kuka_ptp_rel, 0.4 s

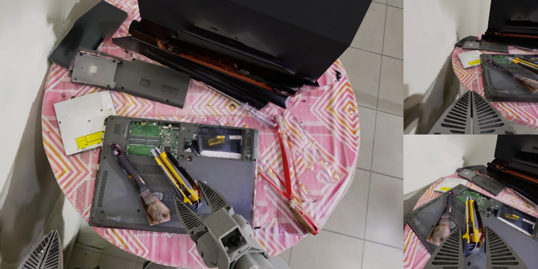R joints -53 -4 -31 -88 29 -62 -12, 446 74 61, 68 36 -64, 47 -88 0, 48. L joints 82 22 -13 -118 -11 67 -21, 385 340 85, 80 -12 -59, -15 -99 -1, 0. Base. Camera 382 107 770, 26 -10 -96, -10 -99 7

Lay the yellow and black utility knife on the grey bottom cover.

R: PTP_REL {A1 -0.16, A2 0.20, A3 -1.26, A4 2.67, A5 -0.78, A6 3.37, A7 0.85}
R: GRIP(9.9)
L: PTP_REL {A1 -0.05, A2 -0.01, A3 -0.05, A4 -0.07, A5 0.00, A6 -0.09, A7 0.00}
L: GRIP(0.5)
